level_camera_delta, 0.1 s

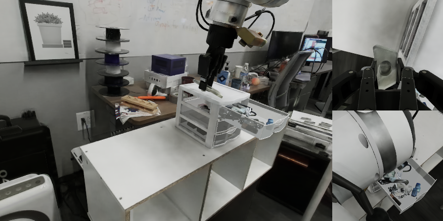R 130 166 580, -13 99 3, 60 5 80, 36. Camera 393, 3 40 91, 100 -7 0

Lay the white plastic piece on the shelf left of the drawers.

R475519510504527499464
